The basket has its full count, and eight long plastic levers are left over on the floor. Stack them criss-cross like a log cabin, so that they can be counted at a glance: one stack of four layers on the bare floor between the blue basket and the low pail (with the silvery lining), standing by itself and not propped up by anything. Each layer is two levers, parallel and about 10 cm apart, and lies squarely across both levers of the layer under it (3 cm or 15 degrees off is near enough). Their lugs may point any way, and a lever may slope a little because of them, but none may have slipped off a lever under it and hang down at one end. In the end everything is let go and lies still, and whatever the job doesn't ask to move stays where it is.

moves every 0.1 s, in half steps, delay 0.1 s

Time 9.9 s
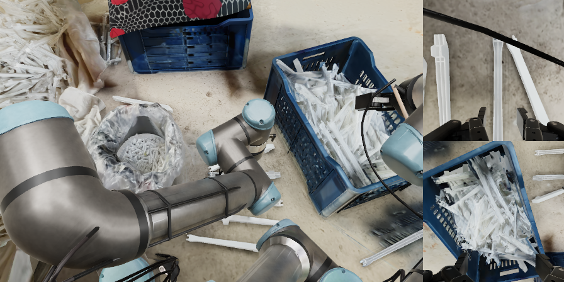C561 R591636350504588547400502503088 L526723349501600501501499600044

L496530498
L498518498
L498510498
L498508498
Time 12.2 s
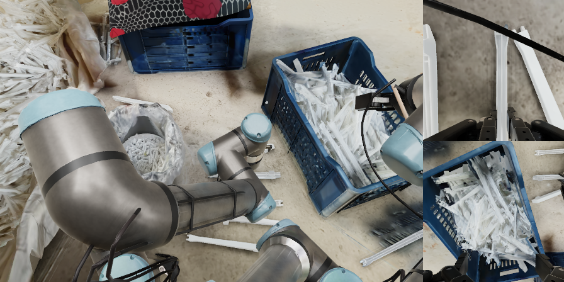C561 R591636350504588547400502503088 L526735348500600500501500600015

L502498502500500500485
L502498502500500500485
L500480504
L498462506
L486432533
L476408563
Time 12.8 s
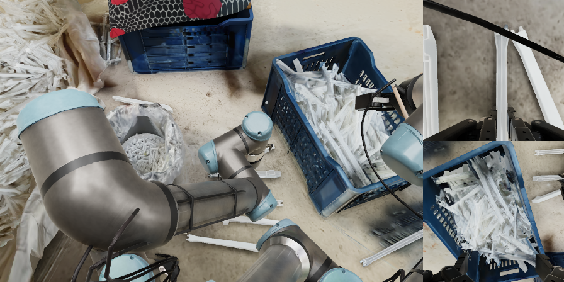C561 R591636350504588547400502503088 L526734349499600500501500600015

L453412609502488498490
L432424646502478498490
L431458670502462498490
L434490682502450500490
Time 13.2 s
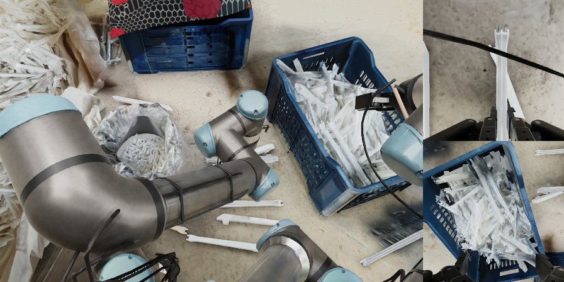C561 R591636350504588547400502503088 L521724360500600500497500600015

L447524663500448500490
L461546642500450500490
L473560604500460500490
L485564575500470500490
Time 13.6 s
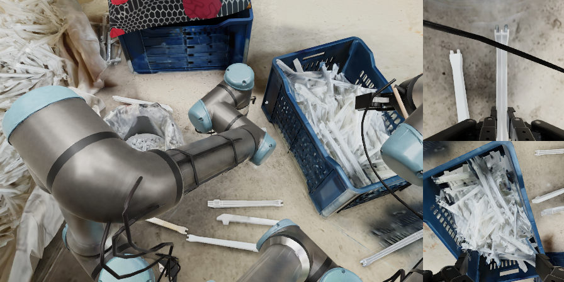C561 R591636350504588547400502503088 L515725380500600501477499597015

L491560548500478500490
L496554528500486500490
L497542514500490500490
L499530508
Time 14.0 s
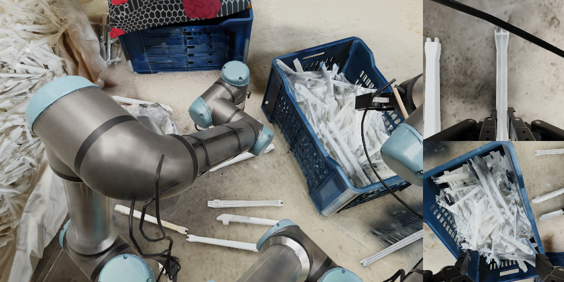C561 R591636350504588547400502503088 L513732387500600501467499594015

L500518504
L498510500
L498506500
L498504498
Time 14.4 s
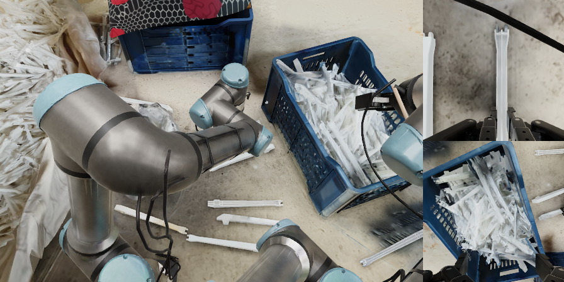C561 R591636350504588547400502503088 L513734388500600501465499594015

hold
hold
hold
hold
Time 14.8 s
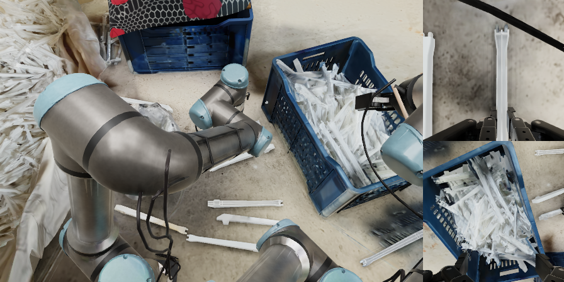C561 R591636350504588547400502503088 L513735387500600501464499593015

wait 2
L502498500500502500529
L502496500500500500529
L498482502500500500529
L496466504500500500529
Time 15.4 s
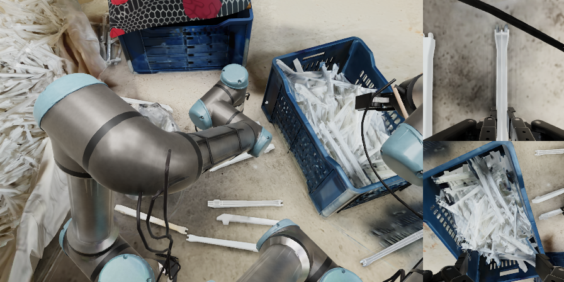C561 R591636350504588547400502503088 L513735387499600500465499593017

L467440518500504500524
L440418530502506498509
L394420553500516498500
L359426571500522498500
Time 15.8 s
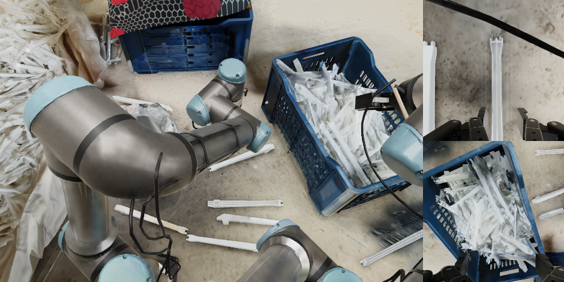C561 R591636350504588547400502503088 L510729389499600500466500594044

L334448592500532500500
L319464605500540500500
L314482616502548500500
L312498624500552500500
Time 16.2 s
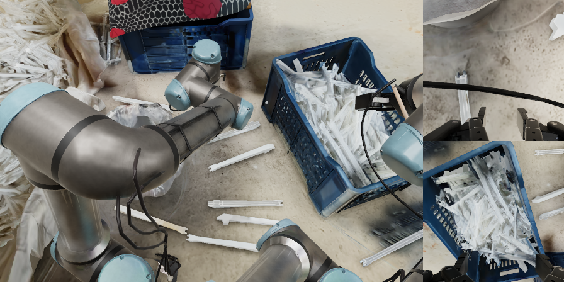C561 R591636350504588547400502503088 L492722399500600500477500597044

L312510624500554500500
L310516624500554500500
L301516605500550500500
L292516587500546500500
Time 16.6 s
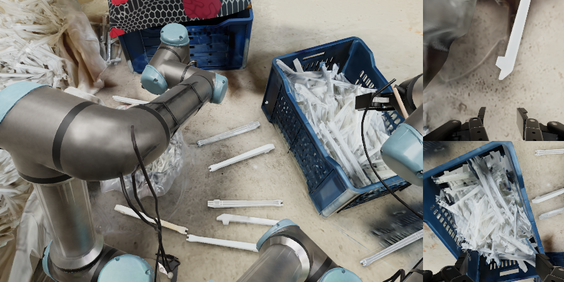C561 R591636350504588547400502503088 L469723413500600500499500600044

L294516555500538500500
L300518529500530500500
L337524510500520500500
L374528498500512500500
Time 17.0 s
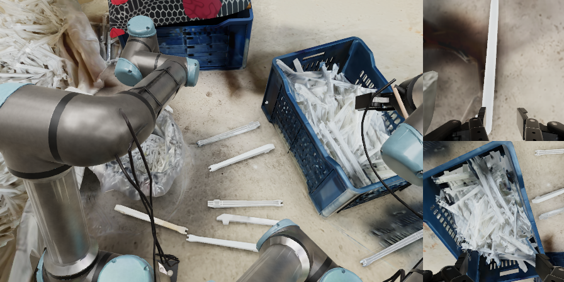C561 R591636350504588547400502503088 L445725421500600500516500599044

L418530497500506500500
L448532495
L470526494
L484518497
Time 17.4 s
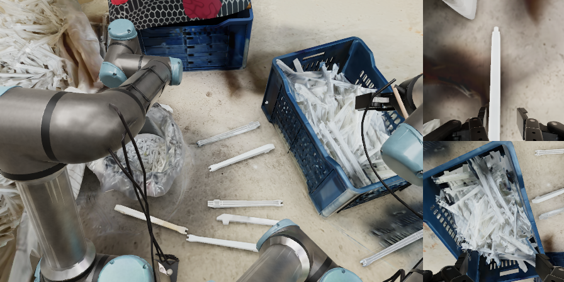C561 R591636350504588547400502503088 L433728421500600500520500598044

L492512497
L496506500
L498504500
L498504500
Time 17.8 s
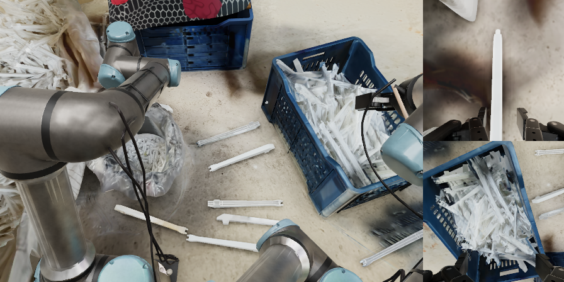C561 R591636350504588547400502503088 L432729421500600500520500598044

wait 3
L498506494
L499512490500502500500
L501524490
L501534492
L500534494
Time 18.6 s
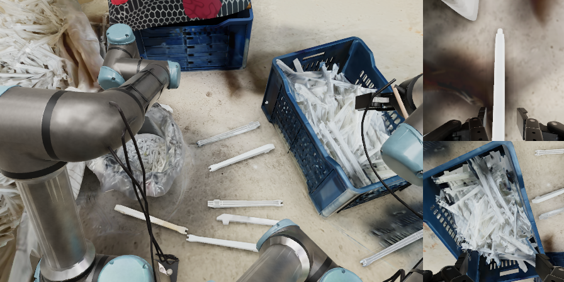C561 R591636350504588547400502503088 L432731420500600500520500598044

L500532496
L500520498502502500460
L500510500502502500460
L502504500500502500460
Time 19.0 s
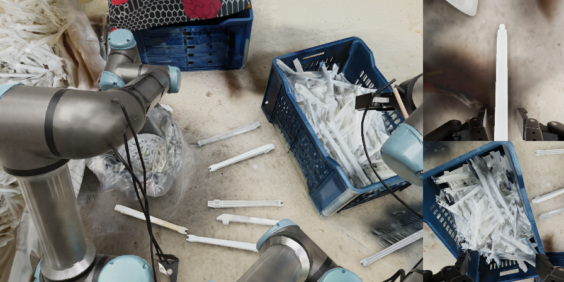C561 R591636350504588547400502503088 L432735419500600500521500598044

hold
L502500500500500500466
L502498500500500500481
L502498500500500500483
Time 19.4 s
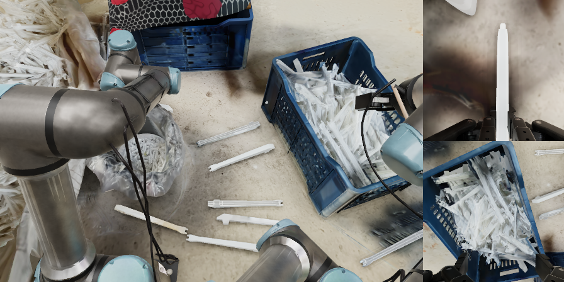C561 R591636350504588547400502503088 L432736419500600500521500598017

L502498500500500500483
L504484500500500500483
L508468501
L538446502
L566426508
L616434505502504500490
